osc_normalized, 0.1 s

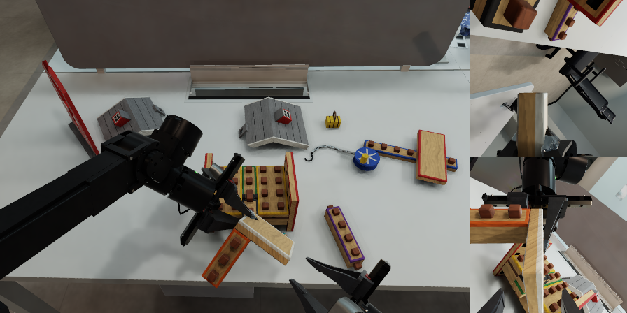R 194 -81 198, 68 73 4, 56 -56 61, 38. L 294 1 180, -15 -79 -59, 55 -56 61, 16. Camera -1 -1 701, 64 4 -77, 2 -100 -3

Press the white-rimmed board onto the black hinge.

[0.038, -0.025, -0.010, -0.026, 0.036, -0.021, -0.37, 0.038, 0.008, -0.002, -0.024, -0.079, 0.040, 1.00]
